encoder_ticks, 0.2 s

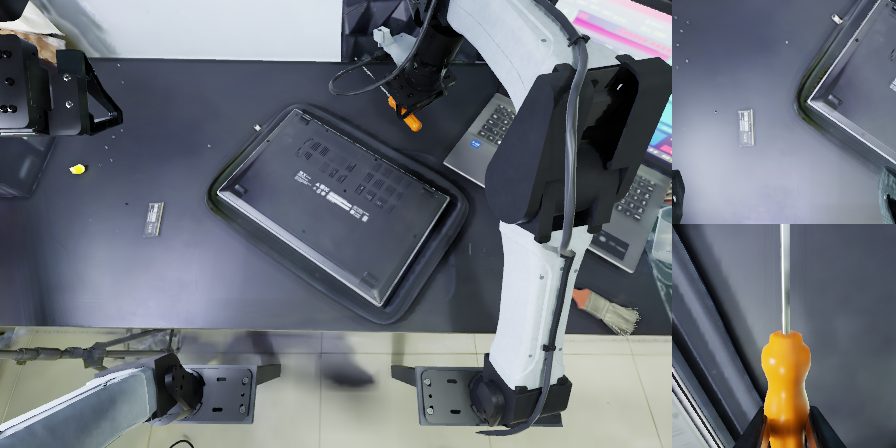R joints 11 135 125 -73 -3 -21, 476 -124 87, 11 8 -99, 54 -84 -1, 19. L joints 13 77 98 -84 6 10, 274 277 303, 46 0 -89, 2 -100 2, 98. Camera 55 2 557, 38 0 -93, 1 -100 0
2179,3580,3474,1213,2009,1809,19,2199,2928,3163,1089,2117,2165,98

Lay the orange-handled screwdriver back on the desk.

2144,3620,3505,1237,2024,1897,7,2199,2928,3163,1089,2117,2165,98
